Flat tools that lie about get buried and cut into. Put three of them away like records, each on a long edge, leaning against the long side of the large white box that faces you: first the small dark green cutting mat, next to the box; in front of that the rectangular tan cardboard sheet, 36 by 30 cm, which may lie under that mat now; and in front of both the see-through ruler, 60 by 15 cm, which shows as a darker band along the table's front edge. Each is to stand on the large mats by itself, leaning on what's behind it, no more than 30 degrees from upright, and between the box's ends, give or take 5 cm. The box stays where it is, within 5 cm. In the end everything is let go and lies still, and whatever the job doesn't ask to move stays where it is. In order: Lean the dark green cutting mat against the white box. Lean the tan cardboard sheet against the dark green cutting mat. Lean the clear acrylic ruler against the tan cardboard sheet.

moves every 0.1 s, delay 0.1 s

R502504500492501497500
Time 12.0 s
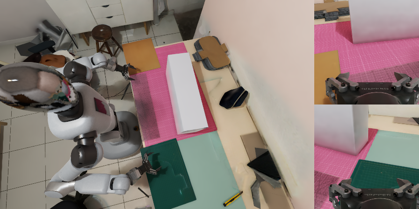C573 R503761233571559539550497413102e359721204 L458763397580560496497497400102e315710364

R505509500485502494500
R501508506484501492500
R499507504484501492500e489482496
R495507502485502492500e488477493
R492507501484501491500
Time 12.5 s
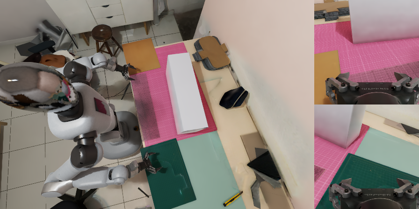C573 R505765230581556516542463417102e355715205 L458763397580560496497497400102e315710364

R487508499485500491500
R485507496486500491500
R481509489486500491500e488469493
R479509486486500490500e491467487
R474512484485497491500
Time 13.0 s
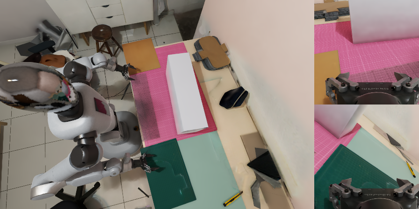C573 R499766225592540502530433433102e348704205 L458763397580560496497497400102e315710364

R472512481486496490500
R472513475486496490500
R472515473487495491500e503480483
R482512482492497496500e508485479
R483514484492494496500
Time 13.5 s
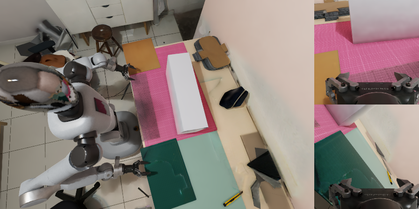C573 R487770215597524502522415452102e347694201 L458763397580560496497497400102e315710364

R481509479489491491500
R478519468487490492460
R480519469488489492460
R484519470488488492469
R486520470488487493488
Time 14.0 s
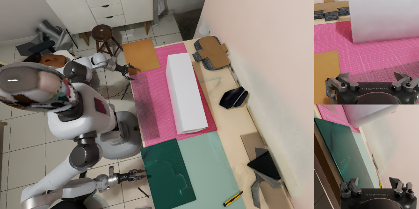C573 R478774205598508519513404474064e353695193 L458763397580560496497497400102e315710364

R490520470489487493500
R492521472489487493500
R496515482493492496500
R497514484495493498500e522508483
R495512487494490496500e526510482
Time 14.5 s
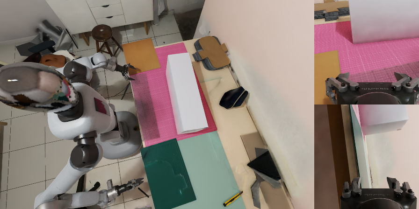C573 R474782195592501538505401490061e363702184 L458763397580560496497497400102e315710364

R497514484493491496500
R499510490497495499500
R502509495498497500500
R504508499498497499500
R505508499498497499500
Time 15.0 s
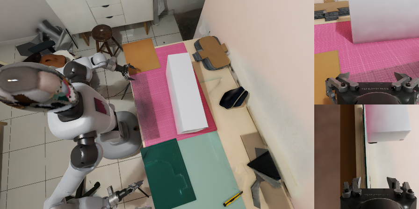C573 R474786191588501548502400498061e372706180 L458763397580560496497497400102e315710364

R503507498
R503506498499498499500
R502506499499498499500
R504506499499498499500
R503506499499498499500
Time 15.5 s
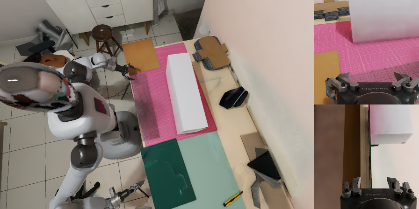C573 R476789191586500551500400500061e375710179 L458763397580560496497497400102e315710364

R502503499
hold
hold
hold
R507500505500500500469
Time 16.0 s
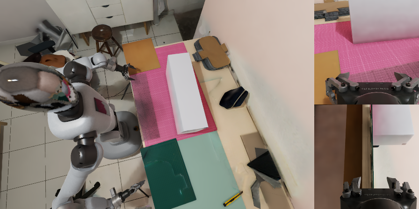C573 R476790190586500552500400500061e377711179 L458763397580560496497497400102e315710364

R515500509500500500469
R520498512500500499479
R518497510500500499494
R514497508
R507498504500500500469
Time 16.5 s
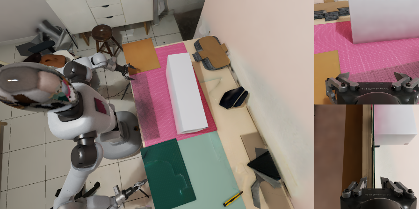C573 R483791195585500552500400501031e378712179 L458763397580560496497497400102e315710364

R503498501500500500469
R501499500500500500481
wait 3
R496500499
R493500498
R491500497
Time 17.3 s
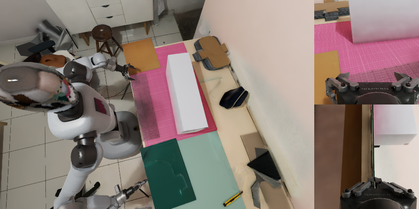C573 R483790195585500552500400501003e378712179 L458763397580560496497497400102e315710364

R492500497
R493500498
R494500498
R494500498
R494500498
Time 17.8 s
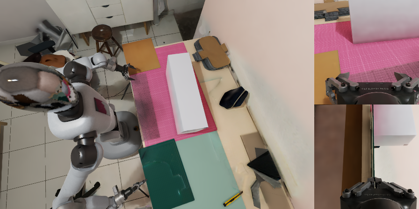C573 R480790194585501552500400501003e377711179 L458763397580560496497497400102e315710364

R495500499500500500523
R497500499500500500523
R499500499500500499518
R499501500500500500505
hold
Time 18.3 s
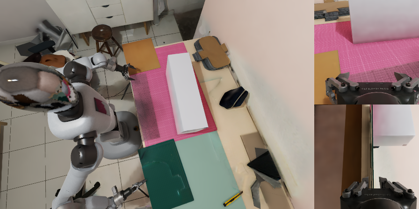C573 R479790193585500552500400501024e377711179 L458763397580560496497497400102e315710364

hold
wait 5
R509500502500500500505
R519499505500500499505
R515497505500500499473
R506498502500500499471
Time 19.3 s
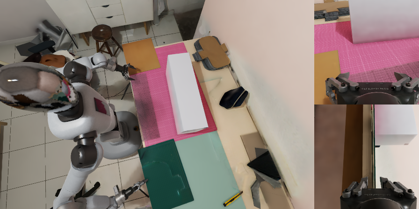C573 R483790195585500552499400501018e378712179 L458763397580560496497497400102e315710364

R500500500500500500482
R500499499
hold
hold
R500479499498500508497
R499459499495500516497
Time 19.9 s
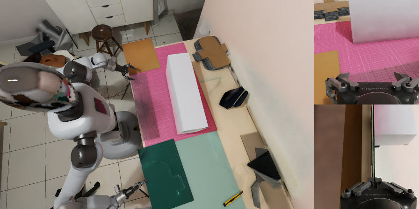C573 R484788194586505551505400502004e376705178 L458763397580560496497497400102e315710364

R500447502494498517497
R501447507495498517497e495409483
R504449509495498518497e498415492
R506451511494497519497
R510452512494497518497
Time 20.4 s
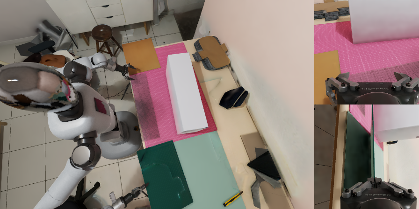C573 R486764193579539548538408511003e370669172 L458763397580560496497497400102e315710364

R513454512494498518497e488463514
R516457513494498518497e483489515
R519456512494498517497
R524455512494497516497
R526457512493497516497e520509484
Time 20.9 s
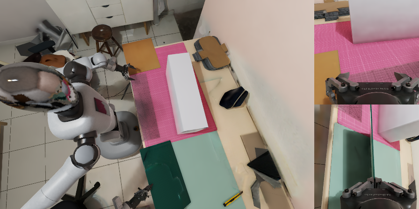C573 R494743197559568544568429519004e370655174 L458763397580560496497497400102e315710364

R530453512494498514497e531514478
R533448512495498512497
R524465506497499505497
R513485501e508507495
R502498498e499507499
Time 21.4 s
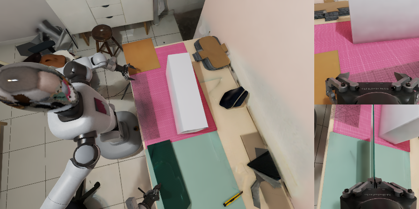C573 R503727201543581539580445525003e382658166 L458763397580560496497497400102e315710364

R503497500
R503497500
R503497500
R503497500
R502498500
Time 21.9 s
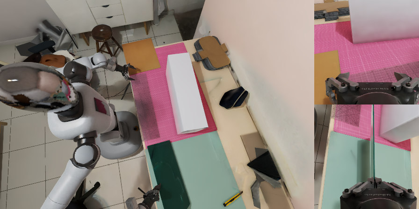C573 R504727201544581539580445525003e382659166 L458763397580560496497497400102e315710364

R501498500
hold
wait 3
R503497514499498502497
R507493528498497505497
R508491538498495507497e537520484
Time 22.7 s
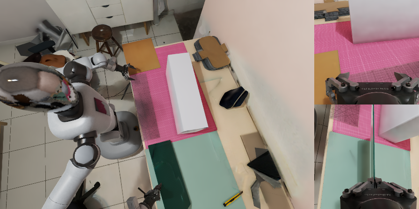C573 R506725206541582539581447526003e386660164 L458763397580560496497497400102e315710364

R504496524498496504497e525526488
R507493524499497502497
R506494528498498506497
R507492538498495506497e549517489
R503496523498496503497e532519494
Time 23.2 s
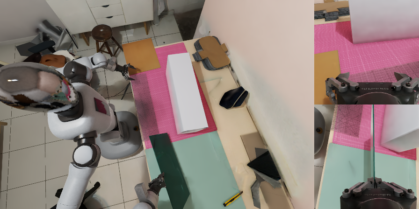C573 R509722220530588538585457532003e404667159 L458763397580560496497497400102e315710364

R505494524498497503497
R504495528497498506497
R506493538498496506497
R503496521499498503497
R503497521498499503497
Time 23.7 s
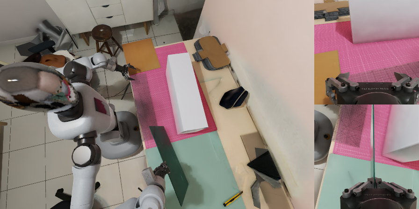C573 R511719234522590537586464537003e425671157 L458763397580560496497497400102e315710364

R504496527497500505497e545504505
R504494538498497506497
R504495521498498503497
R503497520498499503497
R503497527497500505497
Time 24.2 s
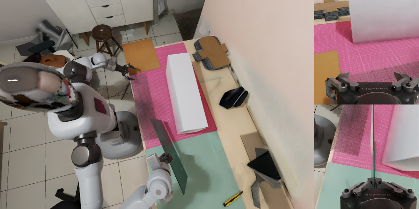C573 R513717246515593533588473538003e443671160 L458763397580560496497497400102e315710364

R503495537498498506497
R502497520498499503497
R502498519498500503497
R502498528498501505497
R501497536497500506497
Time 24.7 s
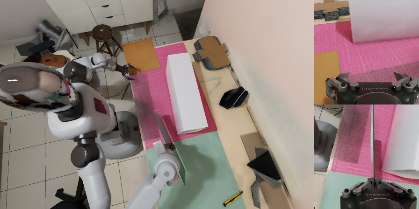C573 R514715261507595531590481540003e458665167 L458763397580560496497497400102e315710364

R501498519498500503497
R501499519498501503497e517479514
R501499528498502504497e523473521
R501497534497501504497
R501499519498501502497
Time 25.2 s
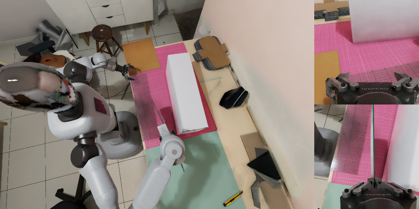C573 R514713276501596528591488539003e472655177 L458763397580560496497497400102e315710364

R501500519498501502497
R500500528498502504497e519474526
R499500536497502505497e516453534
R502500517497502502497
R505501516497503501497
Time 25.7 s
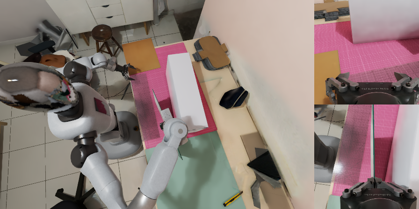C573 R514712290496596526593493537003e480642189 L458763397580560496497497400102e315710364

R501502527498504503497e505461532
R500501532497503502497
R503500516497502501497
R503502517498503501497
R501502527499504502497e502472536
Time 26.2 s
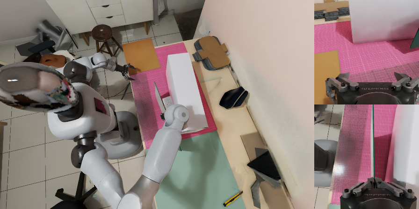C573 R514712303494597525595498531003e483628204 L458763397580560496497497400102e315710364

R500502532498504502497
R503501516498503501497
R503503517498503501497e500484528
R502504527498505502497e499480538
R502503533498504501497
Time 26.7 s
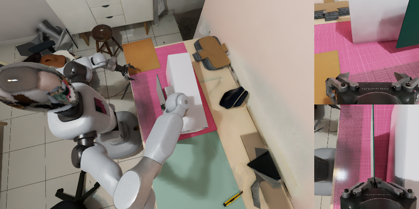C573 R514713318492597524597502526003e484618219 L458763397580560496497497400102e315710364

R504502518
R505503518499503500497e496488528
R504504527499505501497e496487537
R506504533499505499497
R505503518499503499497
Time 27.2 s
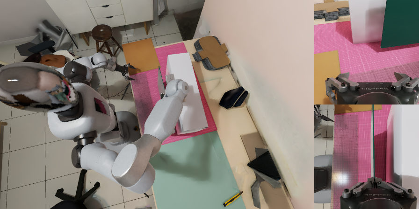C573 R515714333493597525598502518003e483613237 L458763397580560496497497400102e315710364

R507506515499502501497e496494527
R509507518499503502497e496495533
R511506515
R512507506499501502497
R511509501500501504497
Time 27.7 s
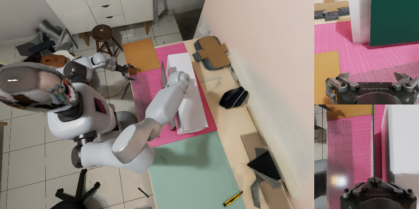C573 R519717341492597524599504516003e483612249 L458763397580560496497497400102e315710364

R512510499499501503497e501503514
R508505498e496497513
R506504498
R507503498500501502497
R506505499
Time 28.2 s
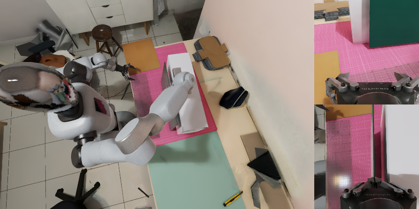C573 R523719341489596524599507515003e484614253 L458763397580560496497497400102e315710364

R505506498
R505505498499500502497
R505505498
R505504499
R502502498
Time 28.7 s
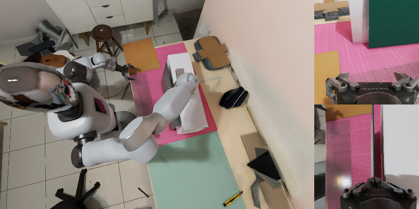C573 R525721341487596524598509515003e486616255 L458763397580560496497497400102e315710364

R500501498
R500501498
R500501497
R500501497
R500501498
hold
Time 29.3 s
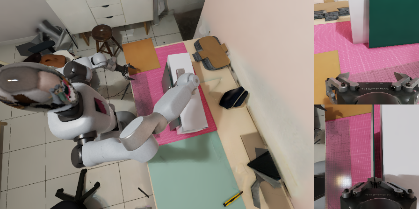C573 R525722341487596523598510515003e486616255 L458763397580560496497497400102e315710364

hold
R500500500500500500514
R500500500500500500514
R500500500500500500511
hold
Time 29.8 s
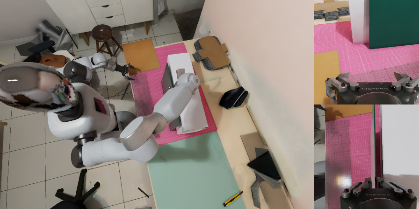C573 R525721341487596524598509515015e486616255 L458763397580560496497497400102e315710364

hold
hold
hold
R501492500
R504483500
R508477501
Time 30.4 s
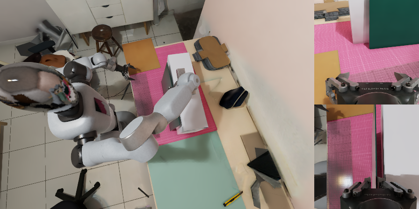C573 R525718341486596524598511516015e486616255 L458763397580560496497497400102e315710364

R508477501
R506487500
R504496500
R502501499
hold
